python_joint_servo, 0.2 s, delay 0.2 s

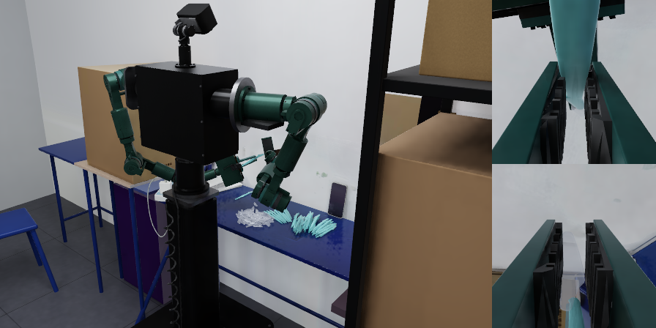R joints -90 114 83 -87 18 21 34, 496 60 276, 76 58 -27, -8 -33 -94, 12. L joints 81 95 -61 -52 2 -49 79, 420 92 262, 64 -68 35, 13 -35 -93, 10. Camera -1037 -1085 920, 72 60 -34, 64 -77 0
right.servo_j([-1.568, 1.989, 1.449, -1.523, 0.321, 0.375, 0.598])
right.gripper.move(0.012)
left.servo_j([1.406, 1.654, -1.061, -0.907, 0.030, -0.852, 1.371])
left.gripper.move(0.010)

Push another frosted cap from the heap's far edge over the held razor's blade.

right.servo_j([-1.604, 2.002, 1.431, -1.550, 0.306, 0.369, 0.595])
right.gripper.move(0.006)
left.servo_j([1.405, 1.653, -1.061, -0.905, 0.029, -0.853, 1.371])
left.gripper.move(0.000)
